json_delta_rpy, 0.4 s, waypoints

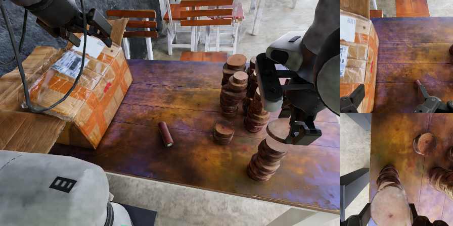R 267 -143 228, 7 -4 -100, 99 9 6, 63. L 350 339 385, 47 -1 -88, 0 -100 2, 88. Camera -38 25 617, 61 23 -76, 22 -97 -11

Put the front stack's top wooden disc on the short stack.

{"right": {"position": {"x": 86.9, "y": 113.4, "z": -9.1}, "rotation": {"roll": 1.7, "pitch": 3.5, "yaw": 19.0}, "grip": 0.26}}
